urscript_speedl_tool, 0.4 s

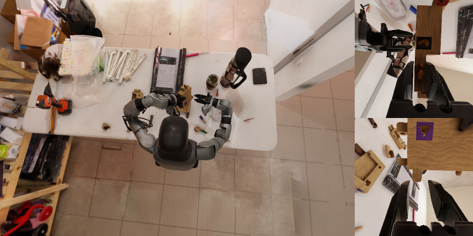R 106 837 309, -90 26 35, -9 -90 42, 28. L 26 768 285, 59 69 41, -77 33 55, 14. Camera 1044, -1 98 21, 100 1 0

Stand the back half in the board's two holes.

speedl(in_tool([-0.095, 0.086, -0.041, -0.08, -0.40, 0.90]), a=5) # right
rq_move(133) # right
speedl(in_tool([0.000, 0.000, 0.000, 0.00, 0.00, 0.00]), a=5) # left
rq_move(255) # left
